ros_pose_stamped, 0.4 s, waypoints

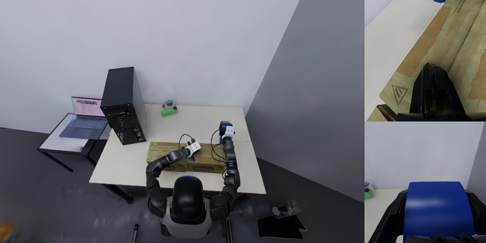R 507 -244 265, 100 -4 3, -4 -100 0, 58. L 370 -59 166, 53 -64 -56, -84 -49 -23, 3. Camera -127 14 1055, 64 4 -77, 5 -100 -1
right_pose: {position: {x: 0.5068, y: -0.2437, z: 0.2649}, orientation: {x: 0.697, y: -0.015, z: 0.716, w: 0.013}}
right_gripper: {position: 0.0579}
left_pose: {position: {x: 0.3696, y: -0.0595, z: 0.1657}, orientation: {x: 0.738, y: -0.483, z: 0.450, w: 0.141}}
left_gripper: {position: 0.0035}

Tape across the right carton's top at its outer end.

right_pose: {position: {x: 0.4993, y: -0.2404, z: 0.2876}, orientation: {x: 0.702, y: -0.014, z: 0.712, w: 0.014}}
right_gripper: {position: 0.0302}
left_pose: {position: {x: 0.3730, y: -0.0577, z: 0.1715}, orientation: {x: 0.758, y: -0.483, z: 0.417, w: 0.137}}
left_gripper: {position: 0.0031}
